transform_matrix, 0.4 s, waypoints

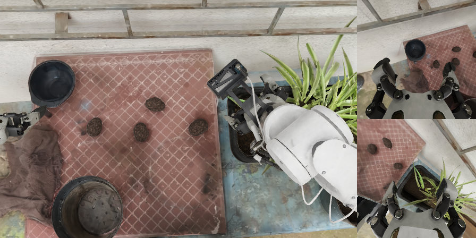R 444 -147 251, 55 18 -81, 60 -76 24, 107. L 461 348 230, 79 -21 -58, -25 -97 1, 120. Camera 222 1 935, 26 -1 -97, -2 -100 0
right matrix: 0.575 0.605 0.551 0.444 0.626 -0.759 0.181 -0.147 0.527 0.241 -0.815 0.251; gripper: 0.107
left matrix: 0.560 -0.251 0.790 0.461 -0.135 -0.968 -0.212 0.348 0.818 0.012 -0.575 0.230; gripper: 0.120

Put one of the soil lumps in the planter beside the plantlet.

right matrix: 0.495 0.755 0.430 0.439 0.784 -0.601 0.154 -0.060 0.375 0.261 -0.890 0.210; gripper: 0.099
